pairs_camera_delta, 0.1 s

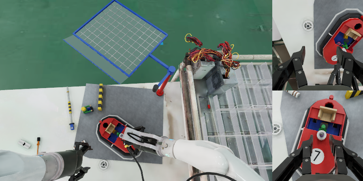R -53 217 768, -62 8 78, 32 -88 34, 33. L -184 267 645, 14 30 94, 7 -95 29, 63. Camera 918, 4 -34 -94

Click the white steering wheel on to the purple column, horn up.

R: position x=+14 y=-2 z=-11 rotation rx=-1.0 ry=-0.2 rz=+1.9 grip=+8 | L: position x=+0 y=+21 z=+28 rotation rx=-0.3 ry=+0.5 rz=-4.4 grip=+1
